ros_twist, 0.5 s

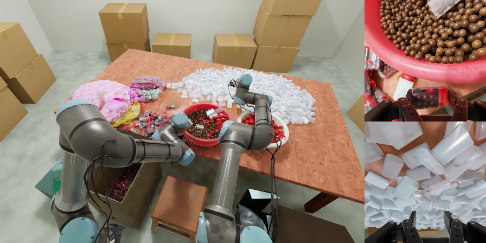R 1064 -436 107, 73 -9 -68, 12 99 0, 54. L 578 2 38, 34 8 -94, -70 -64 -31, 66. Camera -129 -55 952, 69 3 -73, 4 -100 0

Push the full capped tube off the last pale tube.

right_twist: {linear: {x: 0.000, y: 0.000, z: 0.000}, angular: {x: 0.00, y: 0.00, z: 0.00}}
right_gripper: {position: 0.055}
left_twist: {linear: {x: 0.000, y: 0.000, z: -0.011}, angular: {x: 0.00, y: 0.00, z: -0.01}}
left_gripper: {position: 0.081}
